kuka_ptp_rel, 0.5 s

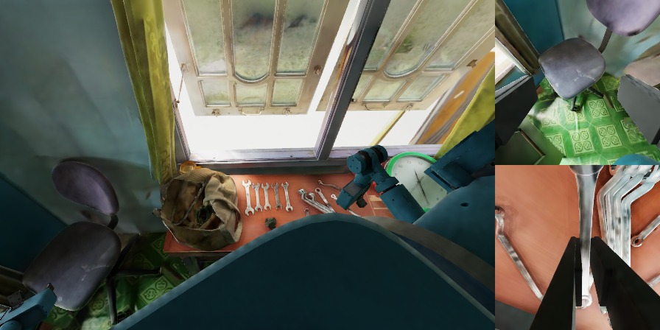R joints 96 -76 98 96 13 -104 -12, 237 -613 57, 0 0 -100, -9 100 0, 9. L joints -80 -89 105 -100 19 46 -23, 531 429 68, 73 3 -68, 3 -100 -2, 72. Torso joints 403. Base. Head -33 50. Camera 53 -34 874, 54 -34 -77, -54 -84 0

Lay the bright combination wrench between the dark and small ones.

R: PTP_REL {A1 0.10, A2 -18.88, A3 -0.34, A4 8.78, A5 -19.33, A6 -5.69, A7 29.42}
R: GRIP(0.0)
